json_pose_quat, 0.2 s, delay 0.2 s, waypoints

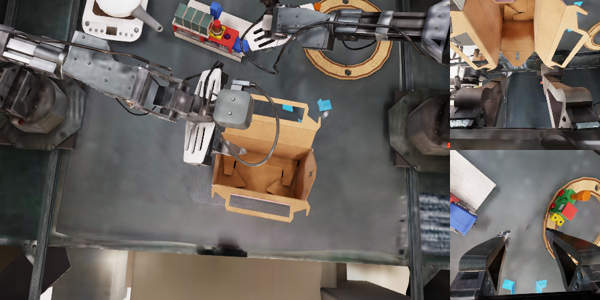R 199 -97 87, 39 -13 -91, 34 -90 27, 48. L -98 -10 279, -10 -71 -69, 99 -14 0, 49. Camera -259 20 928, 20 0 -98, 6 -100 1
{"right": {"position": [0.199, -0.097, 0.087], "rotation": [0.106, 0.958, 0.195, 0.183], "gripper": 0.048}, "left": {"position": [-0.098, -0.010, 0.279], "rotation": [0.258, 0.695, 0.603, -0.294], "gripper": 0.049}}

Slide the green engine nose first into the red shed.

{"right": {"position": [0.204, -0.116, 0.090], "rotation": [0.125, 0.954, 0.121, 0.243], "gripper": 0.049}, "left": {"rotation": [0.255, 0.697, 0.603, -0.293], "gripper": 0.050}}
